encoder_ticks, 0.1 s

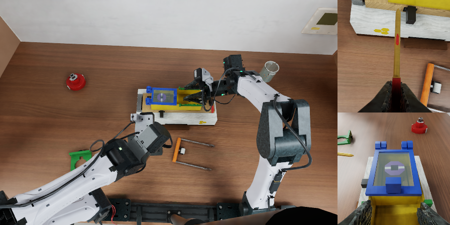R joints 8 117 82 -35 -69 -69, 396 -38 157, 0 94 -34, 100 0 0, 43. L joints -49 63 42 -38 -22 -48, 225 86 142, 59 -12 -79, 3 -98 17, 7. Camera -32 33 836, 45 0 -89, 3 -100 2
2136,3375,2981,1646,1266,1269,43,1486,2766,2522,1618,1803,1507,7

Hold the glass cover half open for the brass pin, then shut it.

2137,3376,2984,1640,1265,1264,44,1447,2776,2465,1676,1660,1532,0
